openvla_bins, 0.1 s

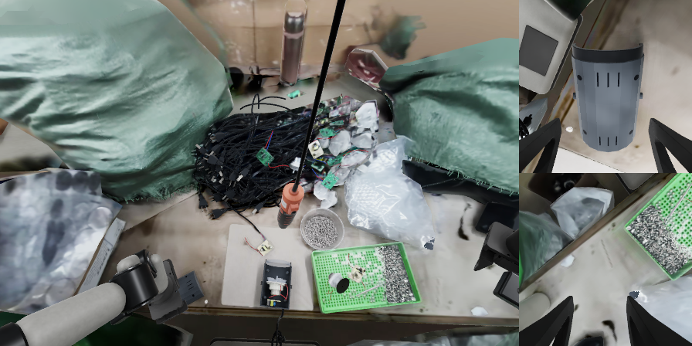R 438 189 520, 0 69 73, -76 -47 45, 43. L -210 289 668, 1 47 88, -46 -78 42, 72. Camera 788, -2 -46 -89

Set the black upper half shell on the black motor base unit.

128 128 128 128 128 128 124 128 129 129 128 128 128 212
